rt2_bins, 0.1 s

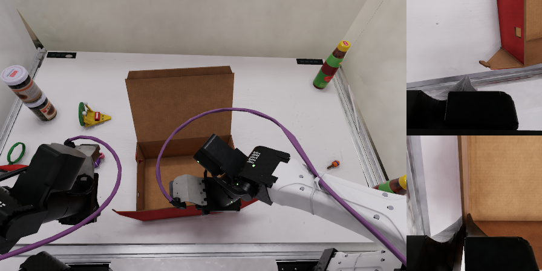R 164 -57 77, -4 37 -93, 100 10 0, 2. L 145 221 119, 40 -16 -90, -9 -99 14, 0. Camera -1 5 702, 51 -4 -86, -2 -100 4

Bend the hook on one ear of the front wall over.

0 128 128 128 128 128 128 255 128 128 127 128 128 128 255
